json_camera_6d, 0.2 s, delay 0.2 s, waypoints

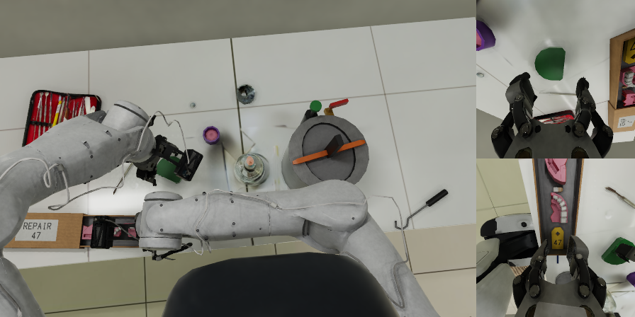R -224 175 923, -36 24 90, 1 -97 26, 38. L -195 19 963, 12 30 95, -40 89 -23, 80. Camera 993, 0 -26 -97
{"right": {"position": [-0.224, 0.175, 0.923], "rotation": [-0.932, -0.099, -0.347, 0.006, -0.966, 0.259], "gripper": 0.038}, "left": {"position": [-0.195, 0.019, 0.963], "rotation": [0.906, 0.354, -0.230, -0.404, 0.886, -0.226], "gripper": 0.080}}

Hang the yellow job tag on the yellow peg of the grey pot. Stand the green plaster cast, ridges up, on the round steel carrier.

{"right": {"position": [-0.225, 0.175, 0.923], "rotation": [-0.934, -0.097, -0.345, 0.005, -0.966, 0.258], "gripper": 0.038}, "left": {"position": [-0.181, 0.016, 0.967], "rotation": [0.899, 0.387, -0.206, -0.428, 0.875, -0.224], "gripper": 0.080}}
